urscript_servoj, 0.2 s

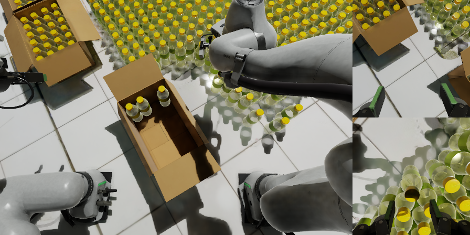R joints 25 1 -5 -130 0 131 -63, 490 -213 210, 0 0 -100, 99 -11 0, 60. L joints 5 -63 7 -161 3 127 10, 349 446 403, 48 1 -88, 1 -100 0, 91. Camera 59 -45 929, 28 4 -96, 1 -100 -4
servoj([0.4293, 0.0133, -0.0895, -2.2692, 0.0075, 2.2791, -1.0967]) # right
rq_move(86) # right
servoj([0.0812, -1.0988, 0.1187, -2.8058, 0.0436, 2.2115, 0.1716]) # left
rq_move(0) # left

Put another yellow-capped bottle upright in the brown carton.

servoj([0.4295, 0.0407, -0.0891, -2.2761, 0.0051, 2.3130, -1.0953]) # right
